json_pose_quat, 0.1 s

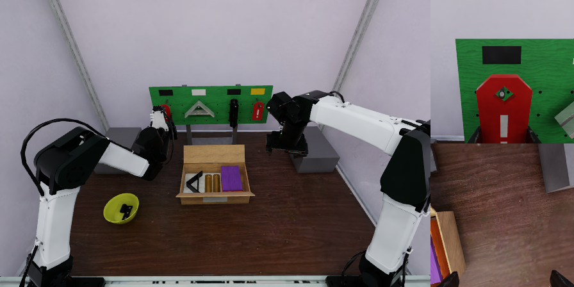R 362 -237 186, 30 -6 -95, -17 -98 1, 84. L 520 194 240, 98 1 22, 1 -100 0, 39. Camera -162 2 664, 77 0 -63, 0 -100 0
{"right": {"position": [0.362, -0.237, 0.186], "rotation": [0.018, 0.984, -0.085, 0.154], "gripper": 0.084}, "left": {"position": [0.520, 0.194, 0.240], "rotation": [0.006, -0.624, -0.004, -0.781], "gripper": 0.039}}

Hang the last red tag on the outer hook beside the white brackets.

{"right": {"rotation": [0.017, 0.984, -0.085, 0.155], "gripper": 0.083}, "left": {"position": [0.523, 0.196, 0.236], "rotation": [0.008, -0.629, -0.003, -0.778], "gripper": 0.000}}
